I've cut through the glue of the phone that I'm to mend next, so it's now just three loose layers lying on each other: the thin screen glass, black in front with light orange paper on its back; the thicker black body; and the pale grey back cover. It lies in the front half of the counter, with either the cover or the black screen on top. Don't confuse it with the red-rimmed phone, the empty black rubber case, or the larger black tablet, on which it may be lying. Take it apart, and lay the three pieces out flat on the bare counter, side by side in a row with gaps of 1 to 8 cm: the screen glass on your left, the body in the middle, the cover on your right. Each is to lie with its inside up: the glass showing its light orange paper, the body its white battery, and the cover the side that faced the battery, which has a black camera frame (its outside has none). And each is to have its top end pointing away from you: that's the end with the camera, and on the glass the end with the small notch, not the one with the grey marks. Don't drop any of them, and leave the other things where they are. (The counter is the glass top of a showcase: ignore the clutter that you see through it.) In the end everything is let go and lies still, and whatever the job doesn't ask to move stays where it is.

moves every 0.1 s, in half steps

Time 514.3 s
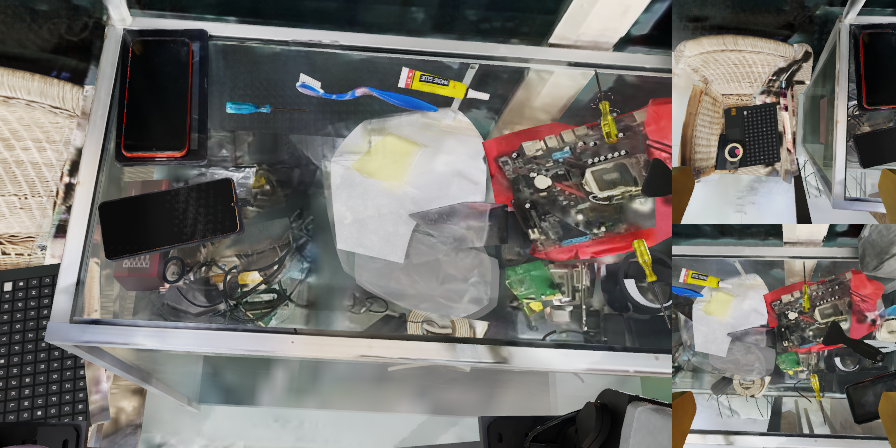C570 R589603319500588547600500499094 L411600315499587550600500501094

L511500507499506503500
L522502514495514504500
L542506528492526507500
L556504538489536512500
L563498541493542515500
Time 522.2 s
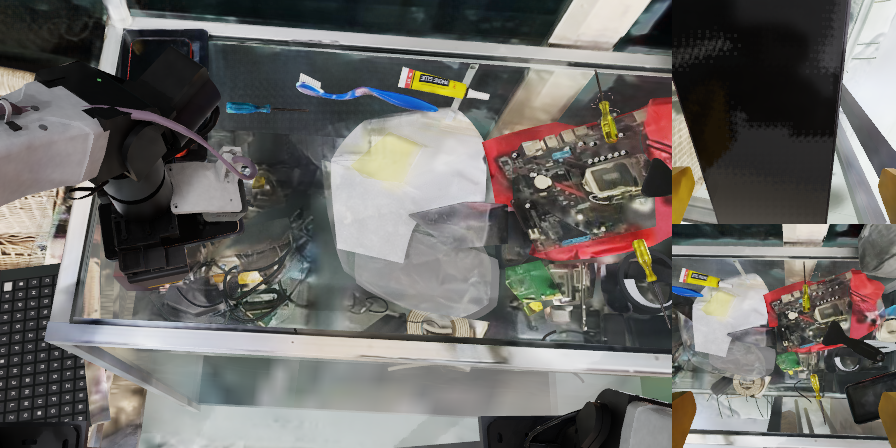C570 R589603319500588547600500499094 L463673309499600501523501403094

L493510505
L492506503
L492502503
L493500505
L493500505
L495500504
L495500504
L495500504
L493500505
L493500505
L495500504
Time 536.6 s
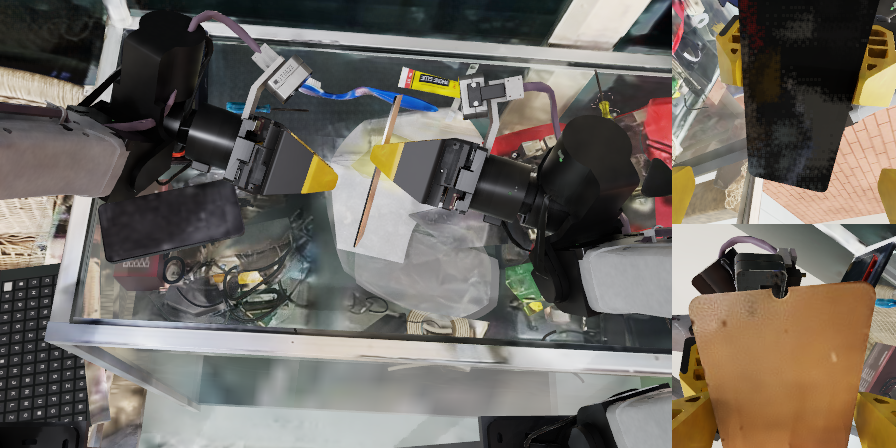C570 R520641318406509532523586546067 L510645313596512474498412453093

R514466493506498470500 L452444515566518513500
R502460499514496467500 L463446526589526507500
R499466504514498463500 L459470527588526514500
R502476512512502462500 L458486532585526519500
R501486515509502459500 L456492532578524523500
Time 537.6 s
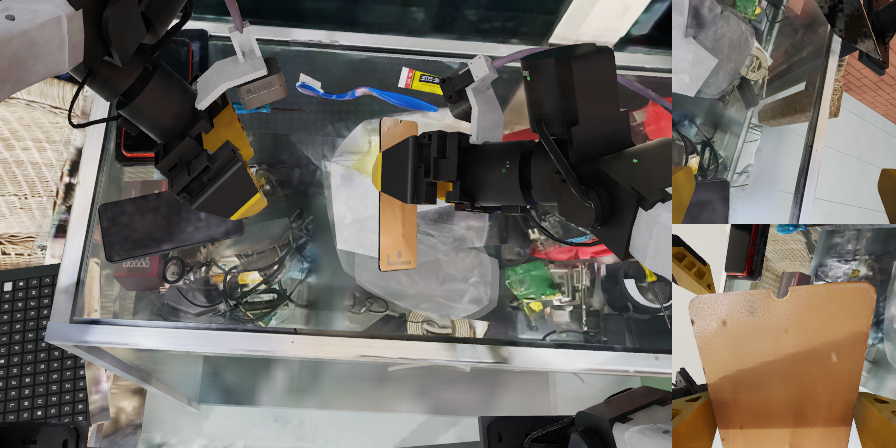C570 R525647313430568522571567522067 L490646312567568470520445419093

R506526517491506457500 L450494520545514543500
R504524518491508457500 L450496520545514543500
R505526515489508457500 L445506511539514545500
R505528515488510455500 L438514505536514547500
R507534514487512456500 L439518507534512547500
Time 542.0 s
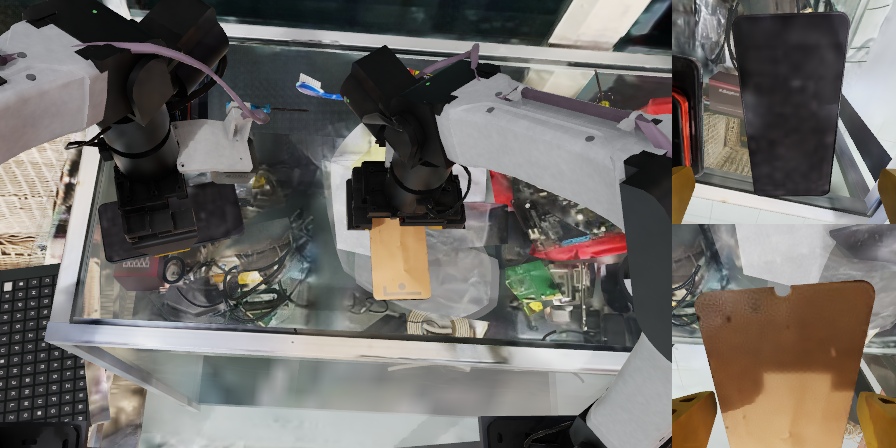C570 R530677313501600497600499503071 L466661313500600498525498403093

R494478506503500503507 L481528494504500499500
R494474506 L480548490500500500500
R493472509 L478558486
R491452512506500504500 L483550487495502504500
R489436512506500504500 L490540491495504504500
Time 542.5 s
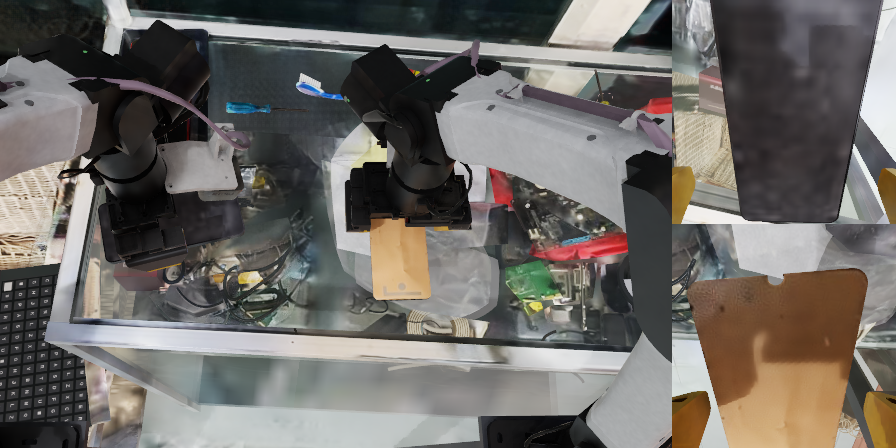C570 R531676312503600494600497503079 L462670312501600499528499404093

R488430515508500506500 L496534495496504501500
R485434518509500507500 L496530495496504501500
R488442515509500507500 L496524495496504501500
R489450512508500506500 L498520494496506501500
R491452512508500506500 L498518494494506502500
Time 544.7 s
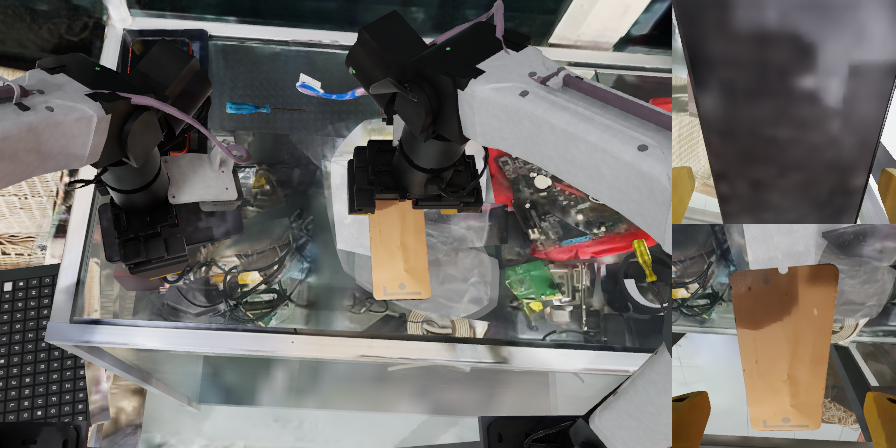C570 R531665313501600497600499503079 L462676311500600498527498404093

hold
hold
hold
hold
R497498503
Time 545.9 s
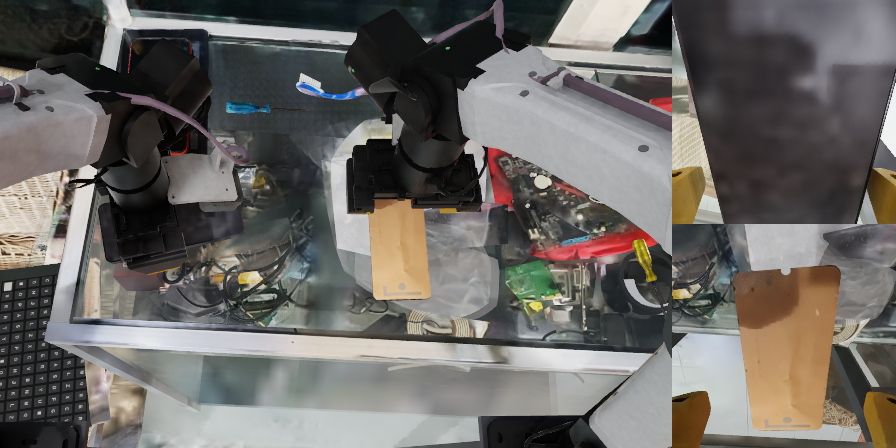C570 R530665313501600497600499504079 L462676311500600498526498404081

L500500500500500500491
L500500500500500500491
L500500500500500500491
L500500500500500500491
L500500500500500500491
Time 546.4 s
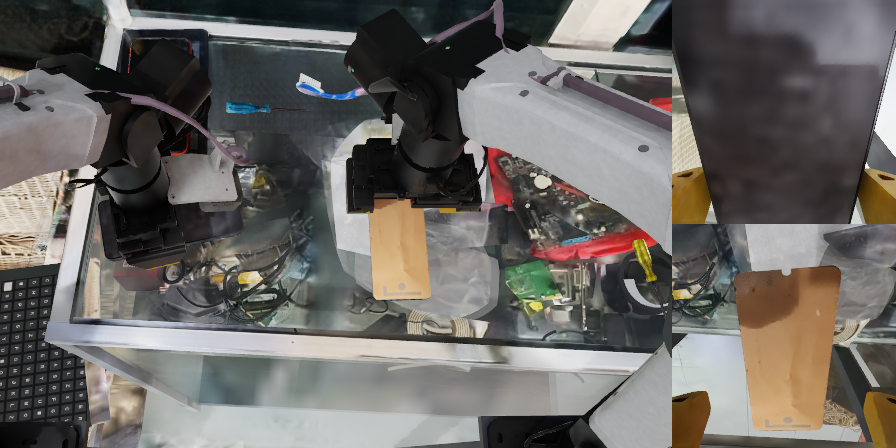C570 R530664313501600497600500503079 L462676311500600498526498404071

L500500500500500500495
R503494501501500504515 L505472507504500499495
R504488501503500508515 L509442514507500495495
R506486500504498511508 L512422521511500494506
R504476499508496523500 L530400530512498481500
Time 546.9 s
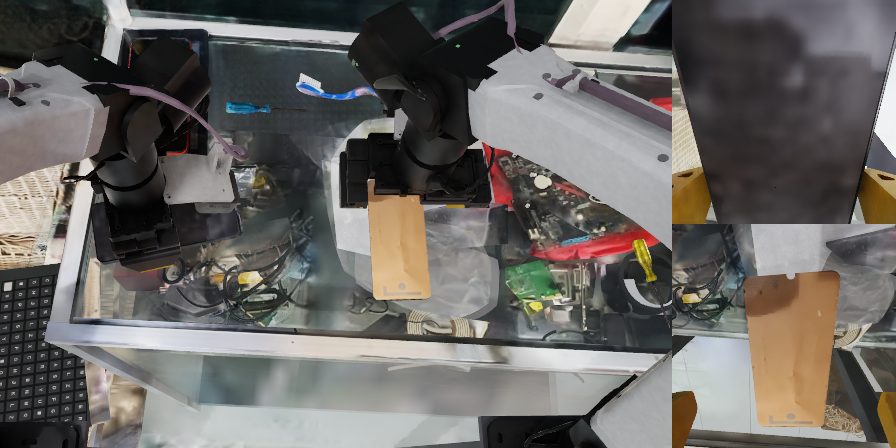C570 R529661314497600502600503504093 L461672310498600494526495404071

R502470495511492532500 L543384531511496471500
R505466490513490538500 L559400522499496460500
R502466489512488540500 L569424516487494452500
R499472485512486540500 L576434511483492445500
R498476484510484541500 L581436507479490442500
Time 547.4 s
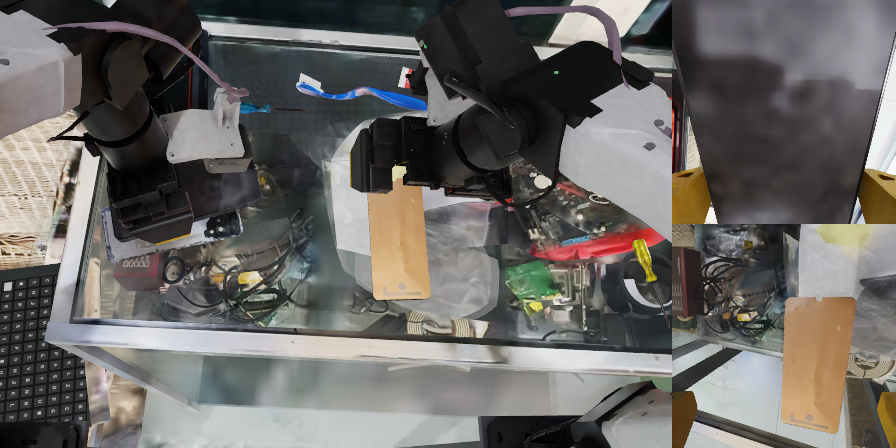C570 R529651316471594518596527509093 L469659312517598489528484405071

R496480482510484541500 L584436504477490440500
R494480483513482542500 L587434505476490438500
R494484483513482542500 L588434509477490436500
R493484481513482542500 L588432509477490436500
R491486482513482542500 L587432507477490436500
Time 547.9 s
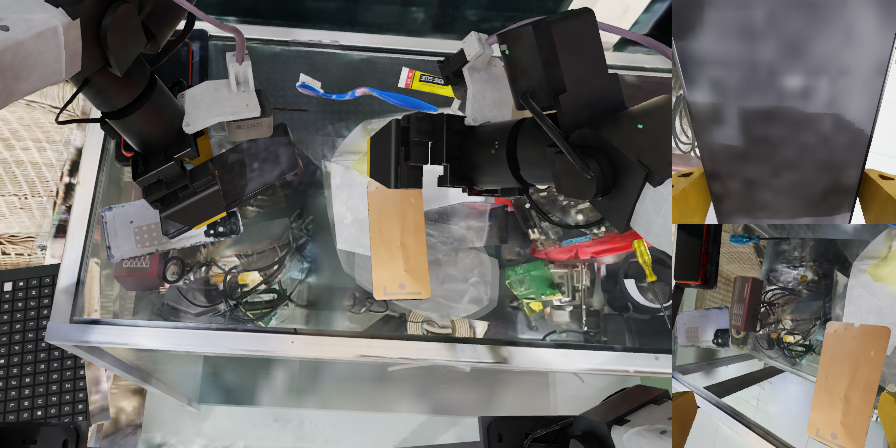C570 R528643317446578530584550520093 L481652312546586477524463410071

R491488480512480545500 L587430505475490437500
R491492480512480545500 L586438497471490436500
R490494478510482545500 L585444489467490437500
R489496476509482543500 L585444487467490437500
R491496475509482543500 L579446485463490439500
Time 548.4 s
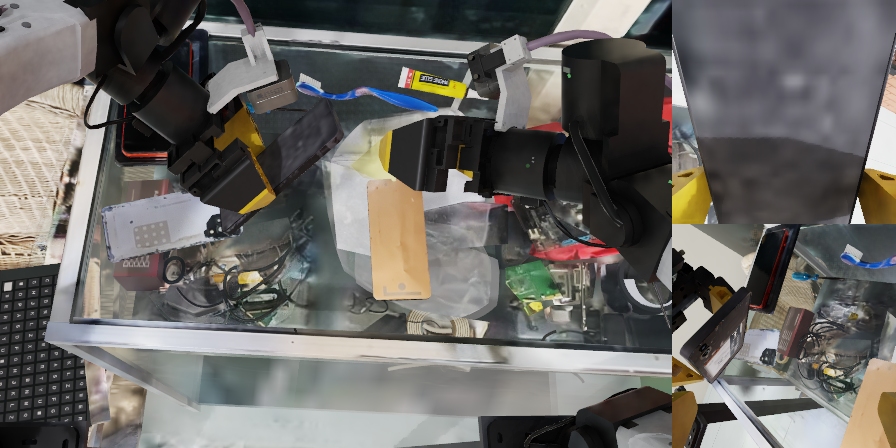C570 R527637318424554537565567536093 L495647314572563472514447417071

R493500475509482543500 L576450480460492440500
R495502474507482544500 L572450477456494441500
R494516472501482544500 L568438472456496441500
R495530474495482540500 L561428468457500443500
R497544473482484528500 L537434461456502460500
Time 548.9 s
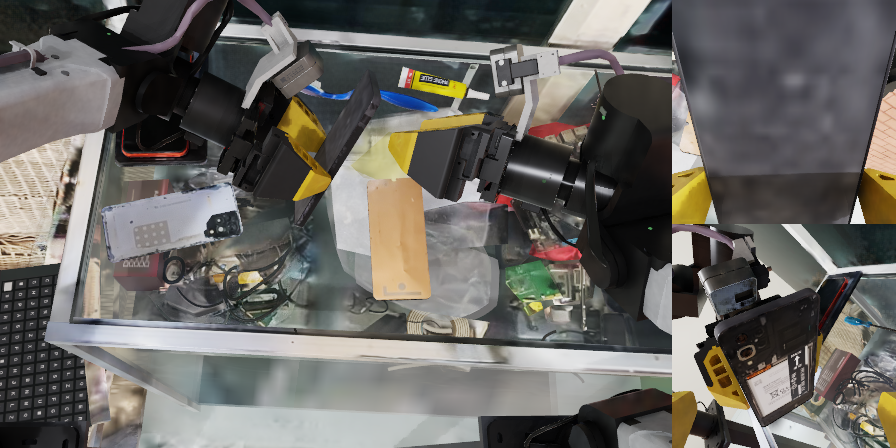C570 R525633318411523538542574553093 L509643316591531473497439421071

R499546473481486524500 L528450458449506469500
R500532477490488525500 L527462467452506472500
R503530480489488523500 L525474468450508478500
R505542479480490516500 L513498466442510493500
R506540481482490515500 L510514469441510500500
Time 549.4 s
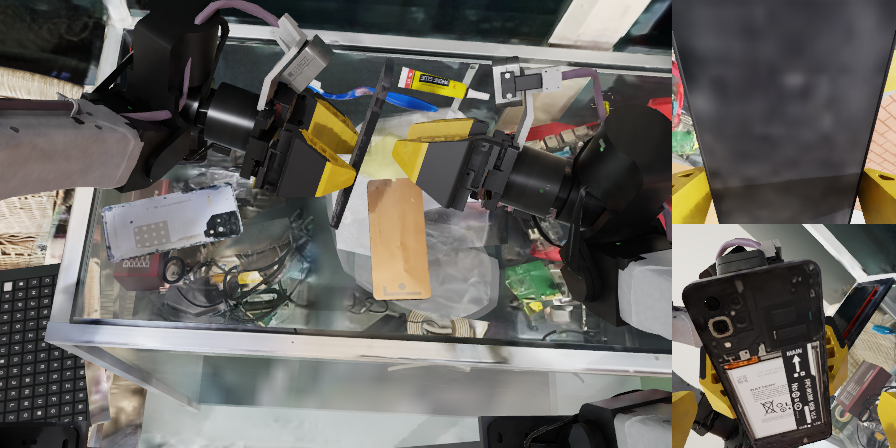C570 R525632317406507534527576559093 L516638314596507471483434427071

R504534482488492513500 L513506476454508497500
R505538483484494510500 L514500480459506498500
R505532483485494505500 L507504485463506504500
R505524485488494502500 L499504492471504508500
R503516484494496500500 L495498498485502505500
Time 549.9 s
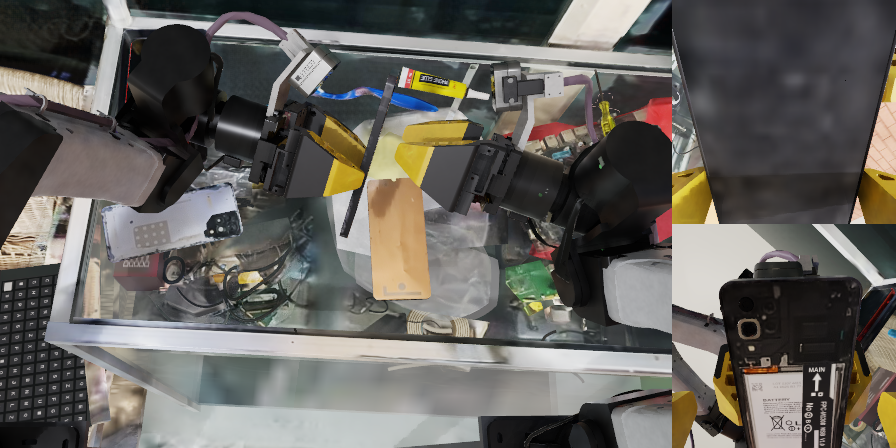C570 R524632317405501532521578560093 L518639313595499470480424438071

R504516486 L495496498492502503500
R504516488 L497494497
R507516489 L496494495
R507516489 L498494494
R506516487 L498492494
R504516488 L498492494
R504516488 L498492494
R507516489 L498492494
R507516489 L496492495
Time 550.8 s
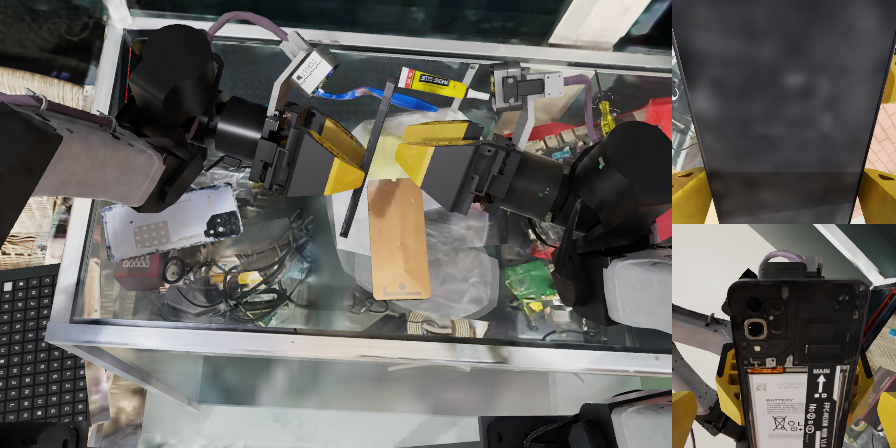C570 R524632317405500532520578559093 L518639313595500469481422440071

R507516489 L496492495
R507516489 L498492494
R507518489 L499492496
R504518488 L499492496
R504518488 L499492496
R497536484491494499500 L499496498
R491552480485492499500 L500500500500500500500
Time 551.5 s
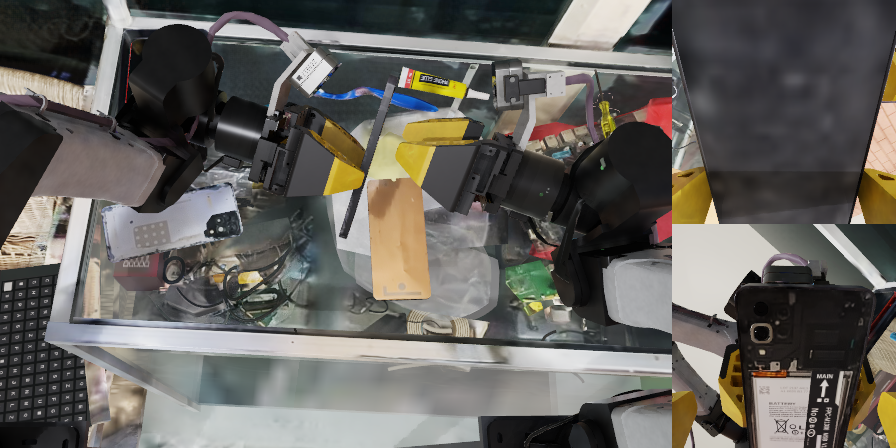C570 R524632317405499532520577561093 L517639313595500469481422441071

R491558480480492497500
R485544488484494497500
R482522498493496498500
R479516505
R483510512498498501500
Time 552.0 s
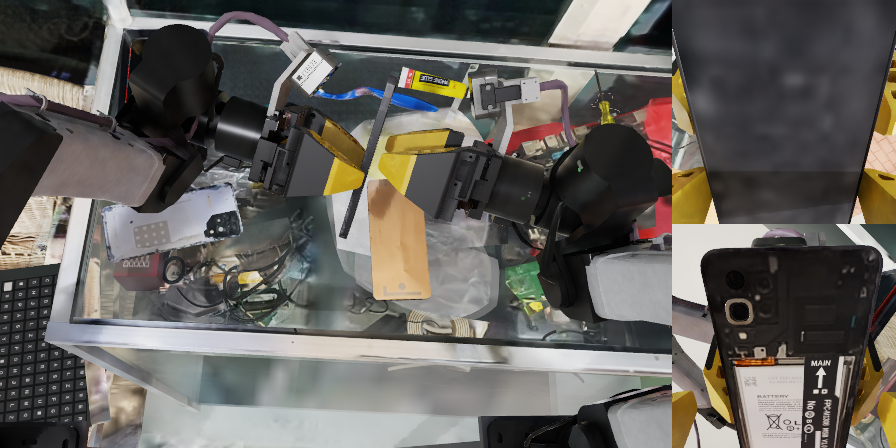C570 R520635316404501527517579558093 L517639313595500469481422441071

R486512514
R486518509
R487516507
R493508509499504498500
R500504511501506497500
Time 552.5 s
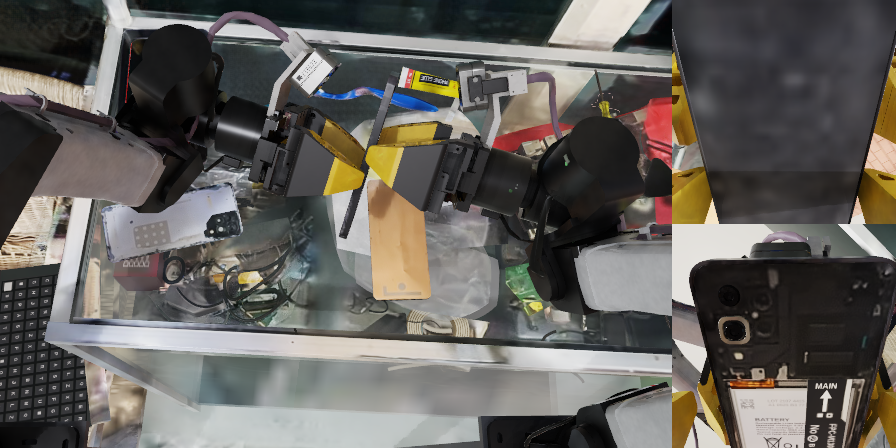C570 R518635317404501527517580558093 L517639313595500469481422441071

R503504509501506497500
R502500506
R501498504
hold
hold
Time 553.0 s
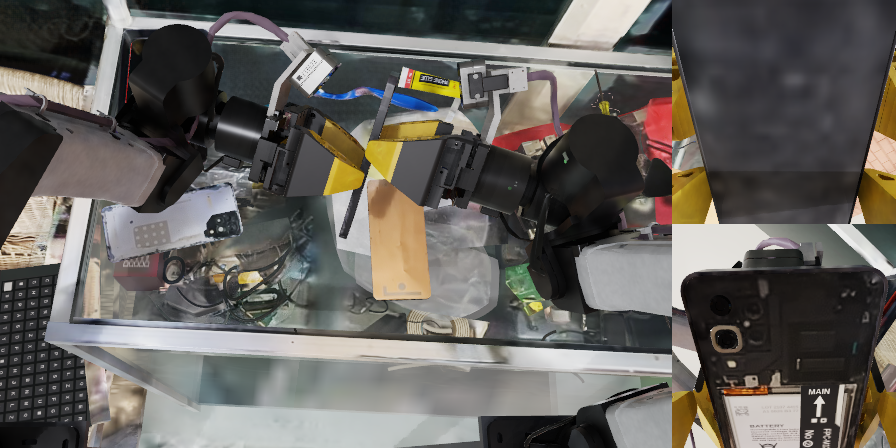C570 R518635318404501529518580557093 L517639313595500469481422441071

hold
hold
hold
hold
hold
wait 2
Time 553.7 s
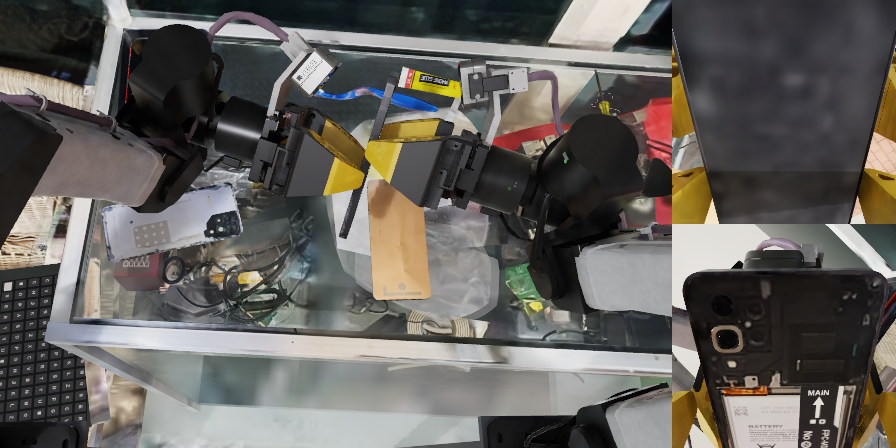C570 R518635318404501529519579559093 L517639313595500469481422441071

hold
hold
R500502500500500500495
R500500500500500500495
R500500500500500500491
R500500500500500500491
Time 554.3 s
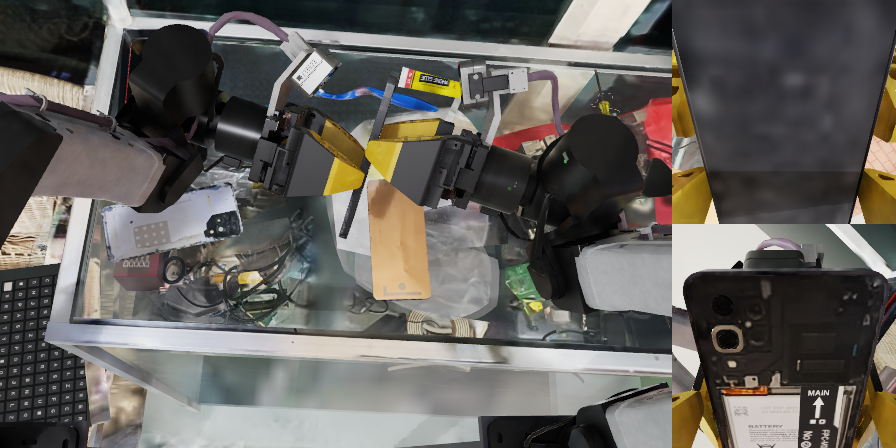C570 R518635318404501529519579559084 L517639313595500469481422441071

R500500500500500500491
R500500500500500500491
R500500500500500500491
R500500500500500500491
R500500500500500500491
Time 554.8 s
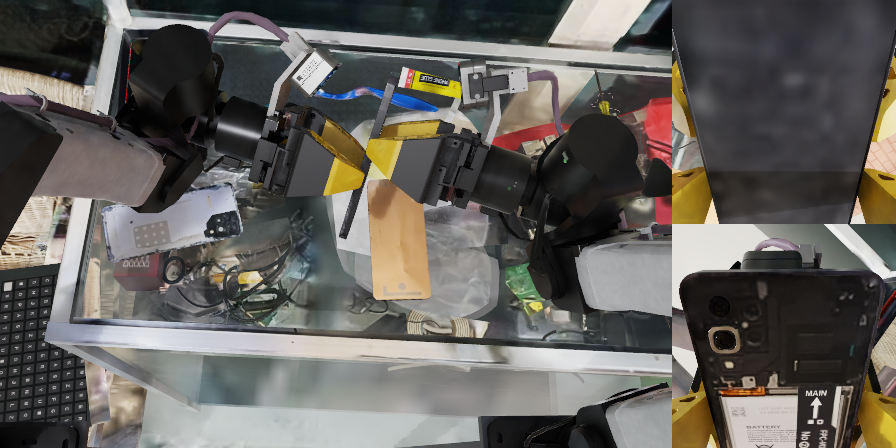C570 R518635318405501530519579558071 L517639313595500469480422441071

R500500500500500500491
R500500500500500500495
R500496500503500501495 L500500500500500500524
R500494500504500501495 L500500500500500500524
R522508490497500497506 L474488505504500499514
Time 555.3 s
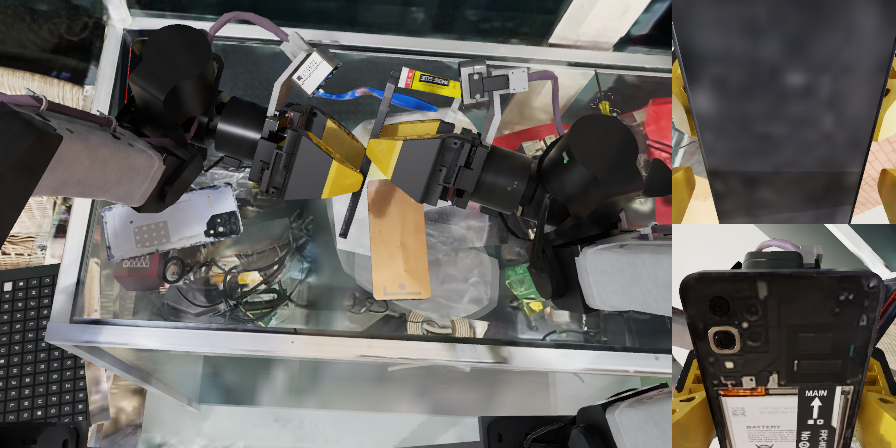C570 R518635318405501530519579559071 L517639313595500469480422441093

R542524481489502493500 L447476512508500497500
R552512484487504481500 L436470516516502509500
R550492491491504474500 L438462516526506519500
R541470496503502467500 L452458508558514513500
R535456509515500465500 L464460517585522506500
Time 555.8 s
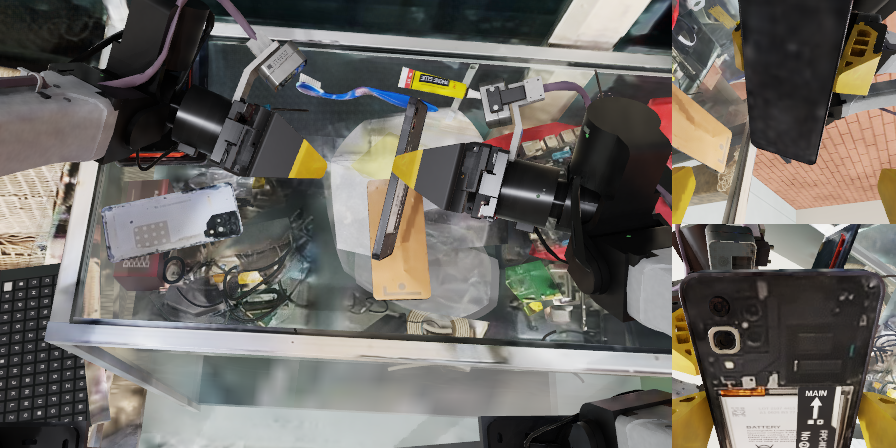C570 R527641315409527531537585537071 L506642314593516467500410457093

R536470511514500461500 L457480515584524515500
R538484516509502459500 L454492519584524521500
R538492518506504456500 L454492525589524524500
R539496520504504456500 L457496528583522526500
R539504520501504455500 L456506524566518532500
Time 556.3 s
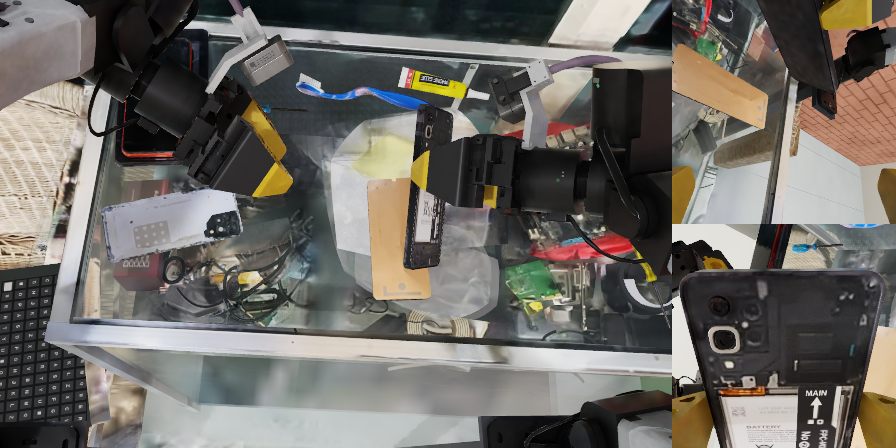C570 R534642313422556527562573528071 L497640313583545465509429430093

R541512519497504455500 L454504520555514536500
R541524519490506455500 L455502518549514538500
R540530518488508455500 L459502515544512540500
R537534514486508454500 L454514508536512542500
R538538510484508455500 L448524502531510546500
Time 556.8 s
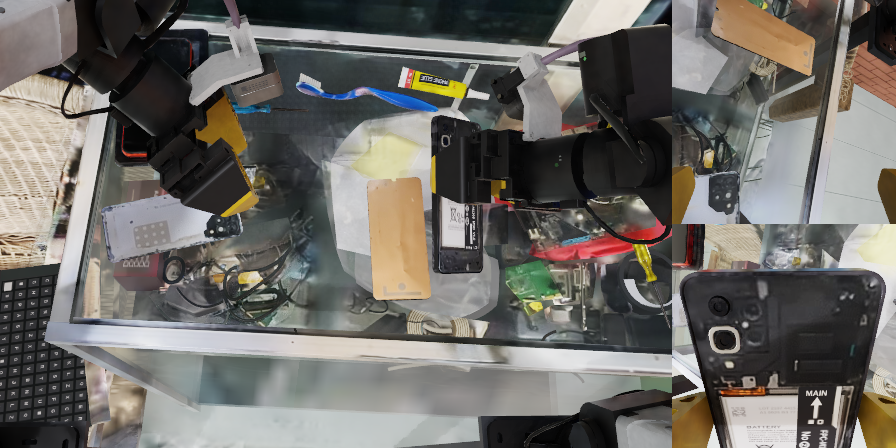C570 R542648314444580521583553518071 L488645313564572472519450416093

R538542512481508454500 L450524503531510546500
R540544511480508454500 L450524503531510546500
R539548509480510454500 L449526505531510546500
R541550509481512452500 L447530506529508547500
R542554506479512452500 L444534505527506548500
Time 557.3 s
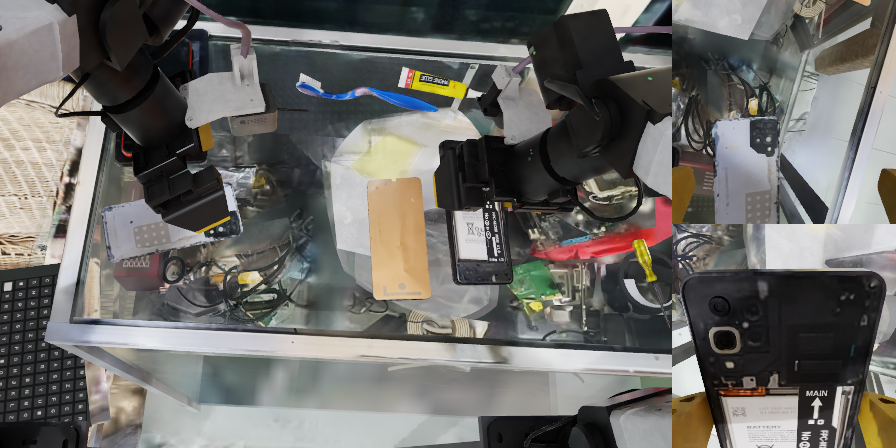C570 R549658313473596508596526510071 L480651313539591482525471407093

R544556506479514452500 L444534503526504548500
R541564507480516454500 L444534505527504548500
R534570507483516457500 L445534507529504547500
R527570499485514469500 L451526507525502540500
R523562492491512480500 L458518508522500532500
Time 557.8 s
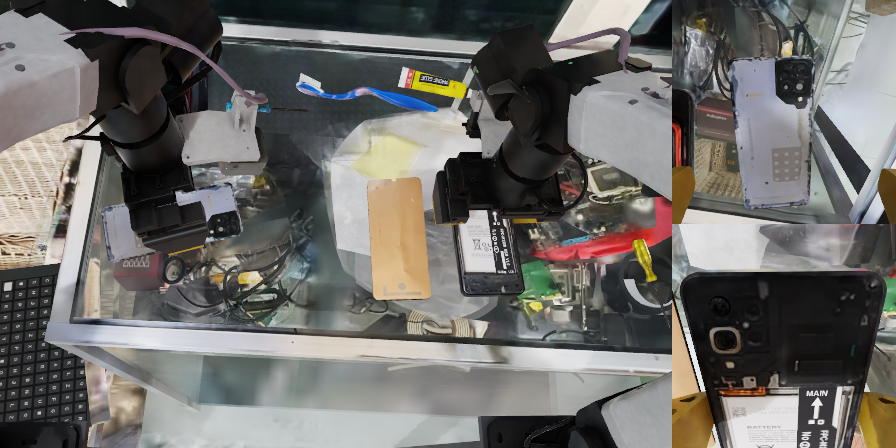C570 R554671314498600496600502505071 L471659313511599494524491403093

R518552485494510489500 L469510509517498524500
R517550471490508491500 L477504508515498518500
R513548470489506493500 L486500507510498511500
R511544477490506495500 L491496505508496506500
R508540480490506497500 L495494504507496502500
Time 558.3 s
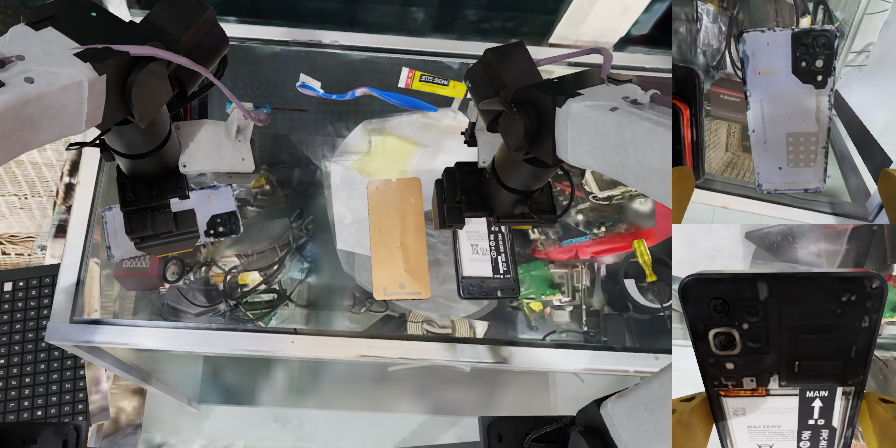C570 R555677314501600497600499504071 L467661313502600499523498403093

R507534478490506497500 L496498501503496503500
R506528481491506499500 L496502499
R505524483493504498500 L494504500499496503500
R502520489494504500500 L493508498497496503500
R502518489494504500500 L495510498
R502518489496504499500 L496510499
R502518489496504499500 L495508498
R502518489494504500500 L495508498
R502518489494504500500 L497508497
R502518489496504499500 L497508497
R502518489496504499500 L495508498
R502518489494504500500 L495510498
R502518489494504500500 L495508498
R502518489496504499500 L495508498
R502518489496504499500 L495510498
R502518489496504499500 L495508498
R502518489494504500500 L495508498
R502518489494504500500 L495508498
R501504497498502501514 L492530496496496506500
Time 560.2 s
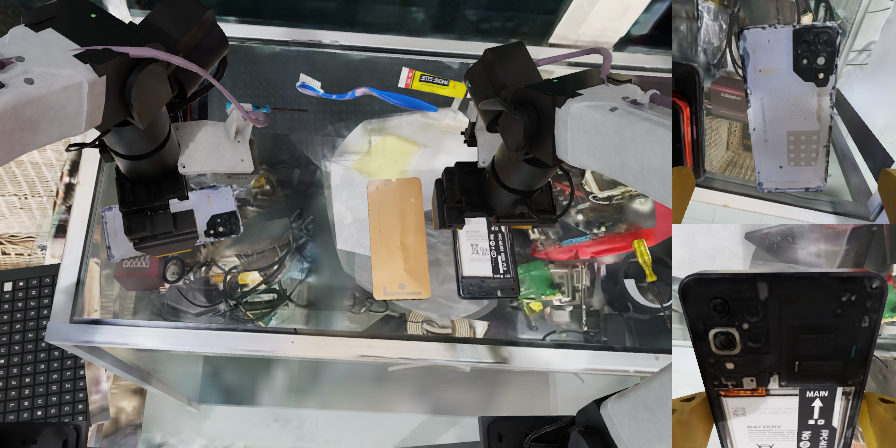C570 R555677314501600498600499504074 L467661313502600499523498403093

R498488507503500501512 L487550494496494508500
R499482503500500500506 L482574491496494508500
R499476503 L479580488496492508500
R498476505 L481558490496494506500
R498462507 L485544493498494505500
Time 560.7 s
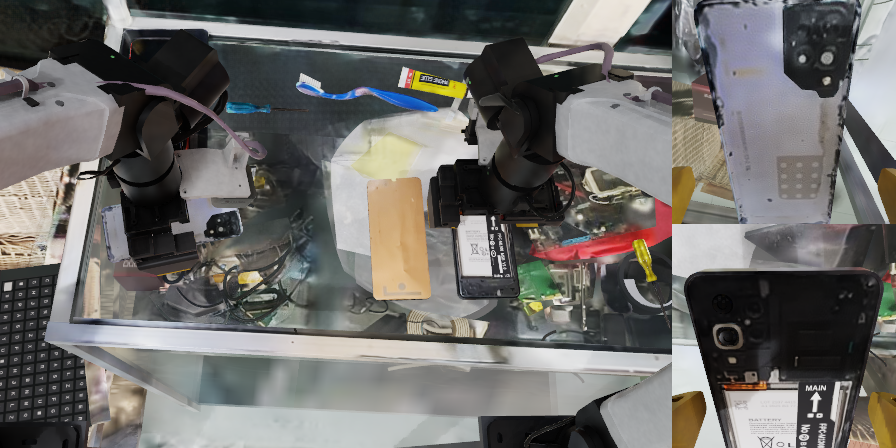C570 R555676314501600497600499504083 L465673311499600497524498403093

R498448505 L489532500499494503500
R497440510507500502500 L489532500499494503500
R496444512510500503500 L490530497499494504500
R497460510507502502500 L491522499499494504500
R498468505 L491518499499494503500
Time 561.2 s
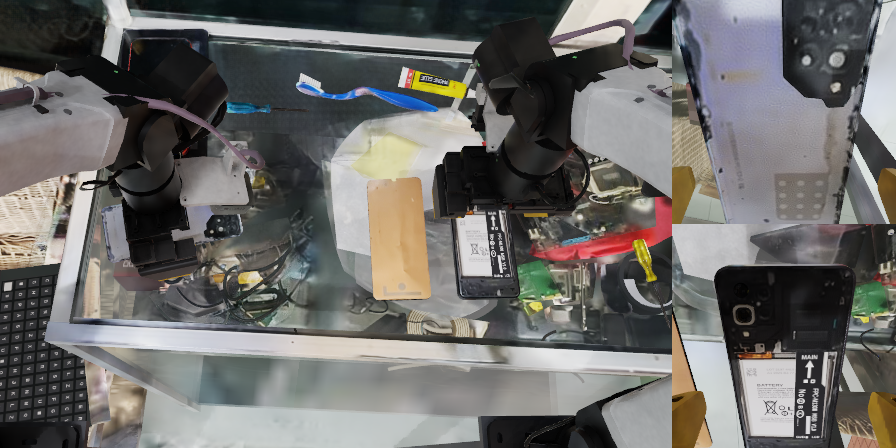C570 R555668314501600498600499504083 L464677311499600498525498403093

R498470505 L494518500
R498466505 L494518500
R498464507 L493518498
R498466507 L493518498
R499478504503500501500 L493518498
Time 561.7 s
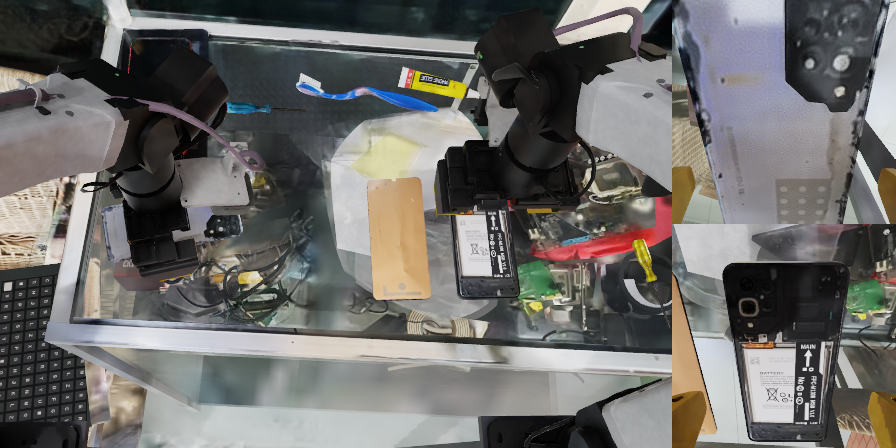C570 R555665314501600498600499504083 L464677311499600499525499403093

R501488502 L493516498
R500490500 L492516496497496503500
R502490499 L492516496497496503500
R501490497 L492516496497496503500
R501490497 L492516496
R501490497 L492516496
R501490497 L492516496
R501490497 L492516496
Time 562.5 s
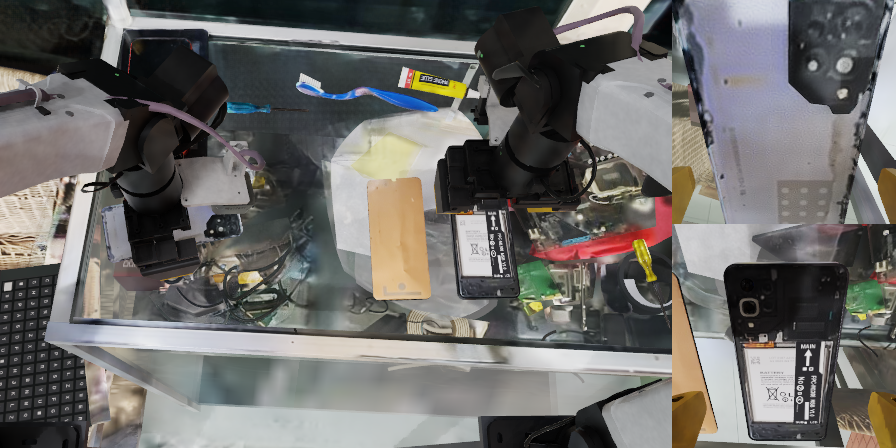C570 R555665314501600498600499504083 L465677312499600499526499403093

R500490500 L492516496
R501490502 L492516496
R499494503 L492516496
R499496503 L492516496
R499496503 L492516496
R499494503 L492516496
R499494503 L492516494
R499494503 L492516496
R499496504 L492516496
R499496504 L492516496
R499494503 L492516496
R499496503 L492516496
R499496503 L497508497499498503495
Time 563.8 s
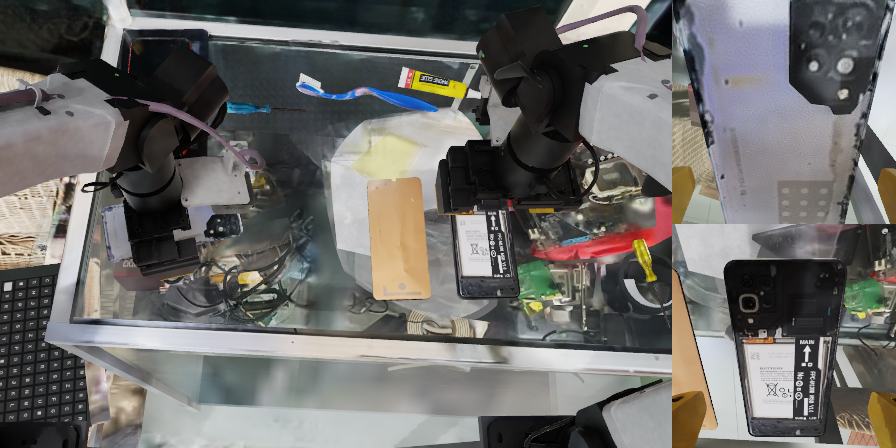C570 R555665314501600498600499504083 L465677312499600499526499403093

R499494504 L500500500500500500495
R499494503 L500500500500500500491
R499496503 L500502500500500500491
R499496504 L500502500500500500491
R499494503 L500500500500500500491
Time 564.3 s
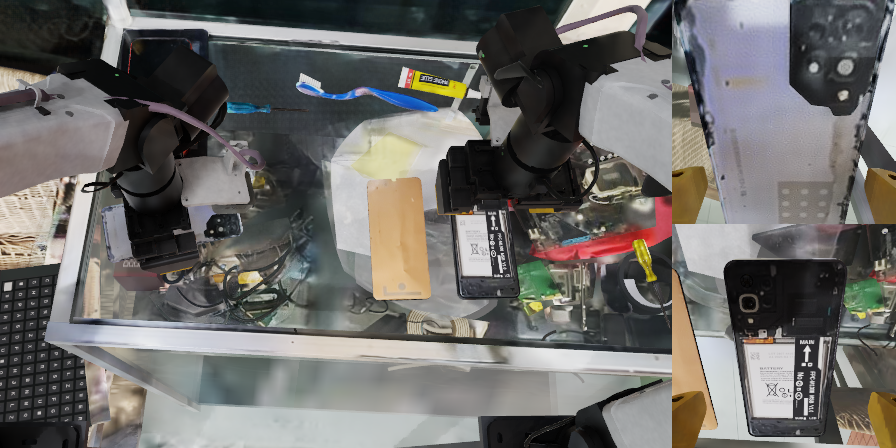C570 R555665314501600498600499504083 L465677312500600499526499403078

R499494503 L500500500500500500491
R499496503 L499500498500500500491
R499496504 L500500500500500500491
R499494504 L500502500499500503491
R499494503 L499502498499500503491
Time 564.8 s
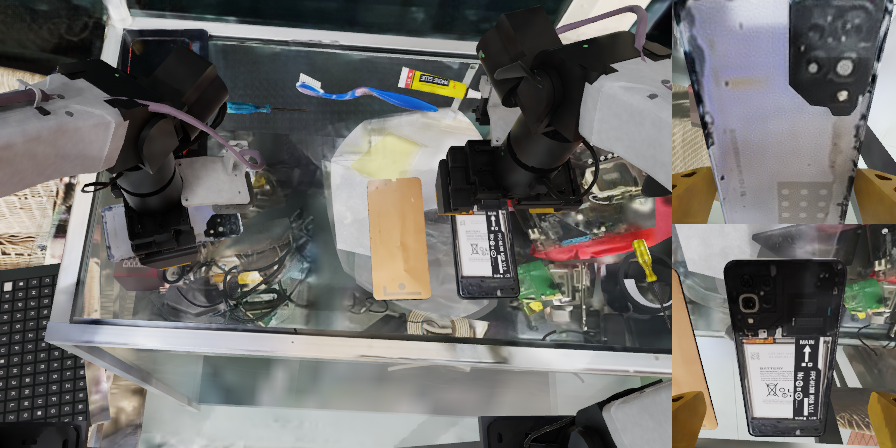C570 R555665314501600498600499504083 L465677312500600499526499403069

R499496503 L500500500500500500495
R499496504 L500500500500500500495
R499496503 L500500500501500502495
R499494503 L500502500499500503506
R499494503 L511466507506498498500
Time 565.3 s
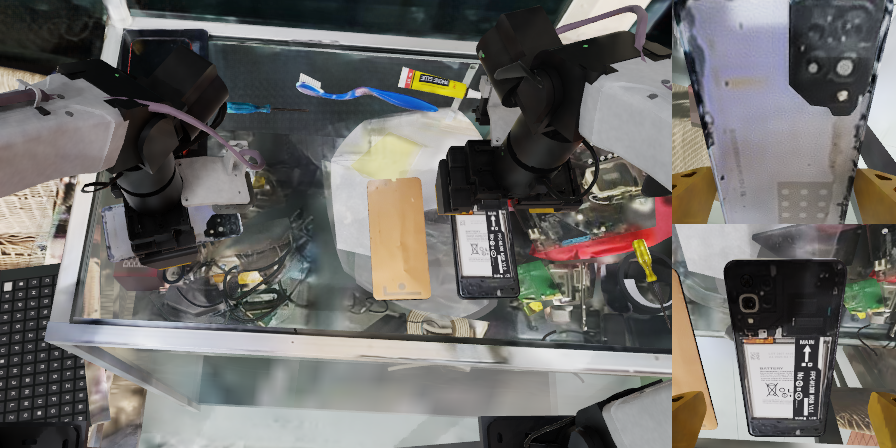C570 R555665314501600498600499504083 L465677312500600499526499403069

R499494504 L524432515511496494500
R499496504 L535430515507480495500
R499494504 L549434519508468493500
R499496503 L555446519510456492500
R499496503 L555456512508448493500
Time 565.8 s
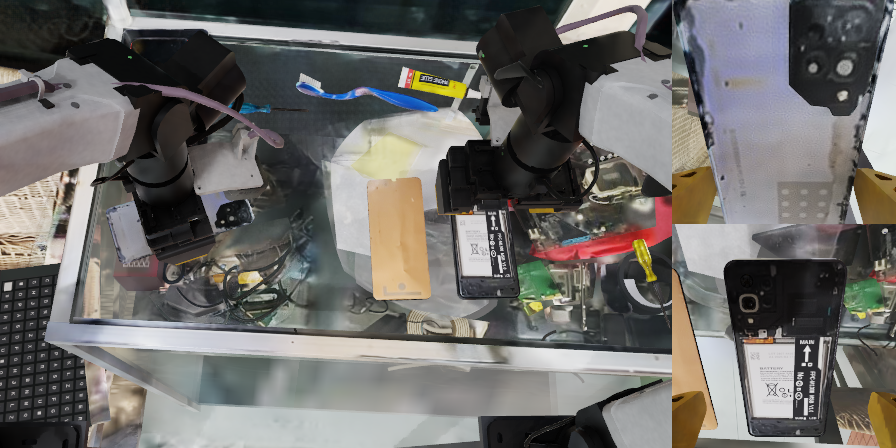C570 R555665314501600498600499504083 L469671311499600498540499408069

R499496503 L556464510506444494500
R501496502 L556470508504440494500
R499496503 L555476506504440494500
R499496503 L555476506504438494500
R499496503 L555476506504438494500
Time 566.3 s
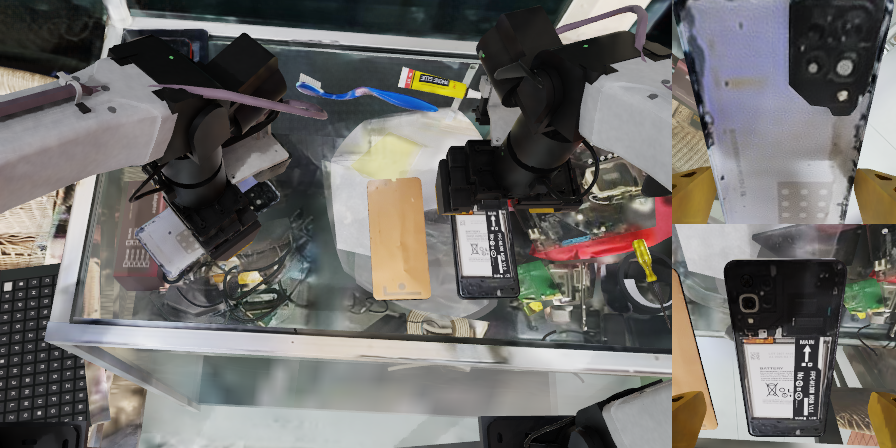C570 R555664314501600498600499504083 L477669311500600499568500427069

R499496503 L555478506504438494500
R499496503 L557480505504440494500
R499496504 L557482505502440495500
R499496504 L557484505502440495500
R499496503 L556484503504438494500
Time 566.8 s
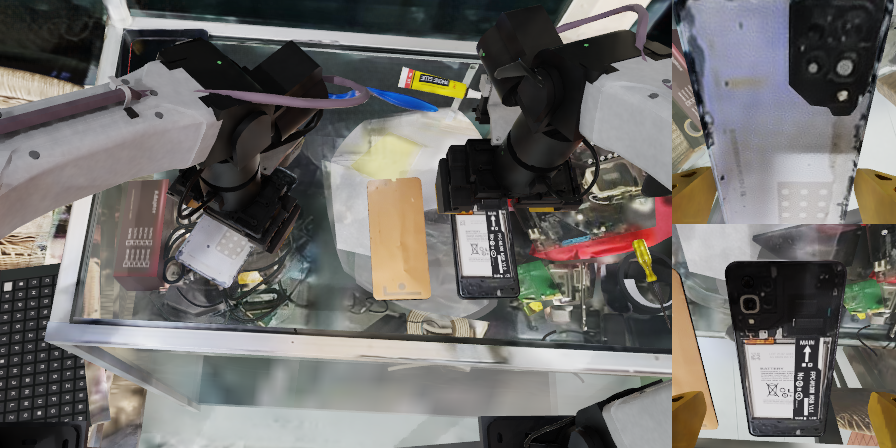C570 R555664314501600498600499504083 L485669310499600500589500455069

L558486501504438492500
L558486501502438493500
L561492504504440492500
L562496508503440490500
L549494506504456492500
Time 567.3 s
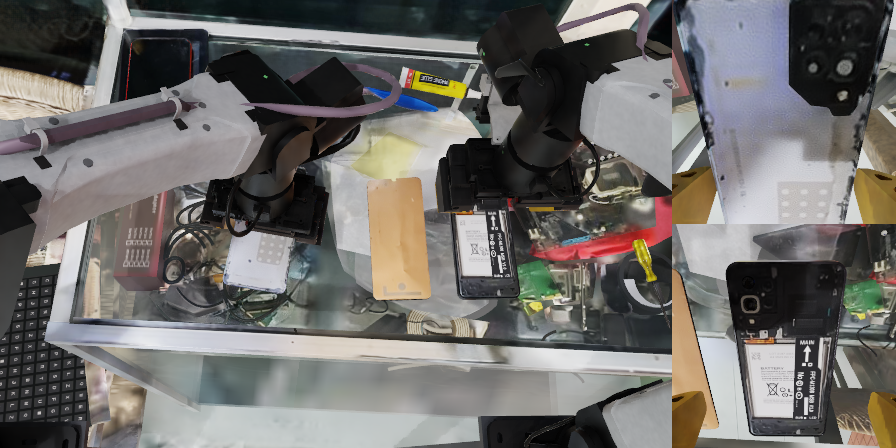C570 R555664314501600498600499504083 L493672309499600500599501488069

L533500503502468493500
L524504502502480495500
L521508499501486496500
L514512493499490498500
L512512492499492498500
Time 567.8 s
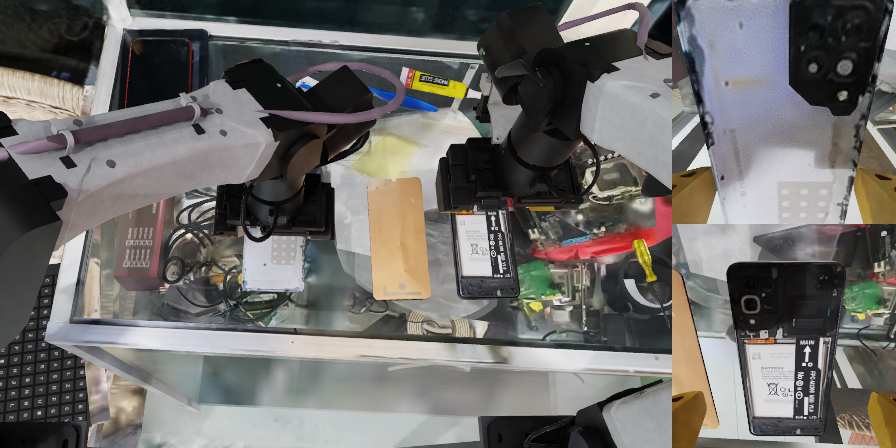C570 R555664314501600498600499504083 L495674310500600501600500501069

L509510490497494499500
L507512491
L508514493
L508516493
L507512491
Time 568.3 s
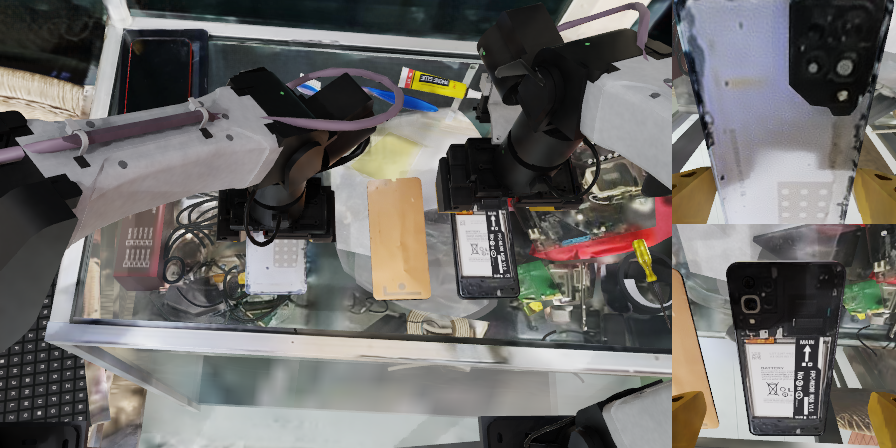C570 R555664314501600498600499504083 L495677309500600500600500503069

L507506491
L507502491
L507502491
L507502491
L506502492
L506502494
L506502494
L506502494
L506502494
L506502494
L506502494
L504502494
L504502494
L504502494
L504502494
L504502494
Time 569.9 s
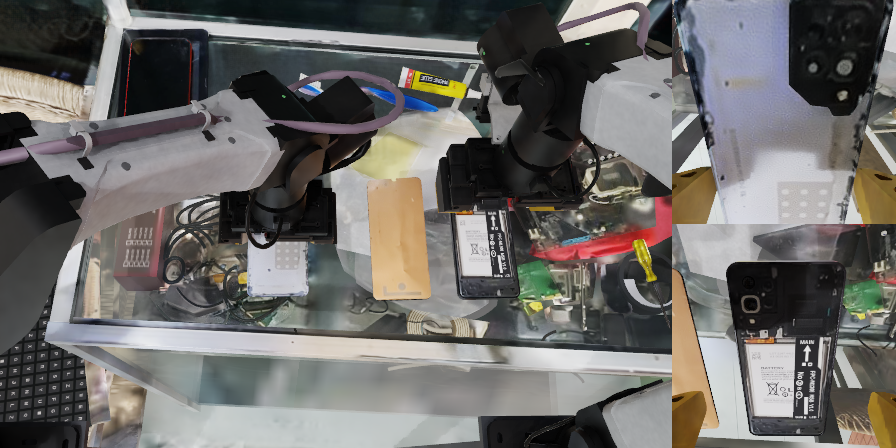C570 R555664314501600498600499504083 L496677309500600500600500503069

L502500495
hold
hold
R502506499497502499511 L509478507504500494514
R501514497495504498511 L518454515509500490513
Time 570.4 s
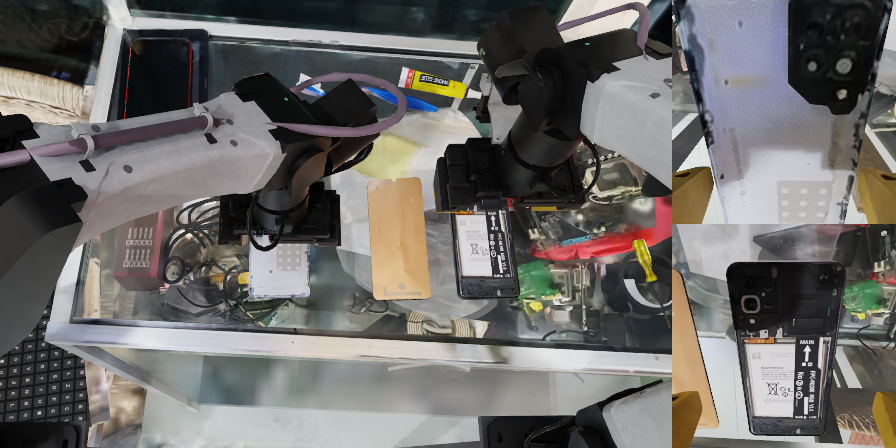C570 R555664314501600498600499504090 L497677308500600500600500503078

R501512497495504498506 L516436516509500490508
R501512497495504498500 L514418516509500490500
R487510498495504498500 L504392524511500490500
R470506498495504498500 L497372529514500486500
R464506500 L494376530518500485500
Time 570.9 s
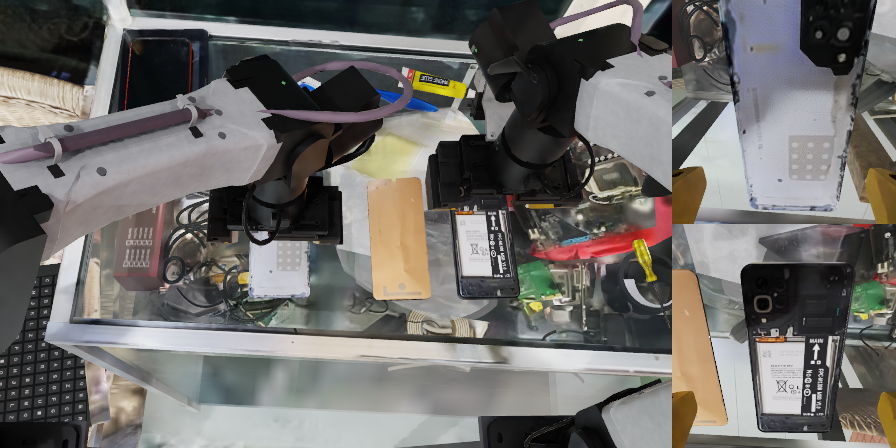C570 R552662315501600499600499504093 L495668307499600499600501502081

R452512496495506498500 L468402530519500487500
R442516491495506498500 L440426530516500492500
R431518486493506498500 L413444524514500497500
R452518490492508496500 L430460518513502500500
R452518490492510496500 L429460516513504502500
